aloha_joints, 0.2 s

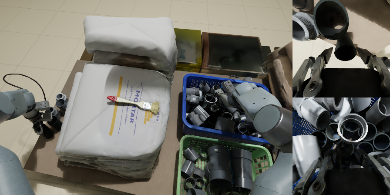R joints -144 -69 42 46 117 -22 -36, 675 -328 112, 24 17 -96, 57 -82 0, 54. L joints 137 46 -24 -58 -70 1 42, 412 644 83, -9 16 -98, -87 -49 0, 74. Camera 110 -5 1036, 53 8 -84, 14 -99 0
[2.392, 0.796, -0.416, -1.015, -1.221, 0.022, 0.736, 0.73, -2.520, -1.208, 0.730, 0.807, 2.035, -0.376, -0.626, 0.53]

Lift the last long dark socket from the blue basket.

[2.384, 0.796, -0.412, -1.019, -1.220, 0.023, 0.737, 0.74, -2.512, -1.206, 0.729, 0.815, 2.034, -0.376, -0.622, 0.12]
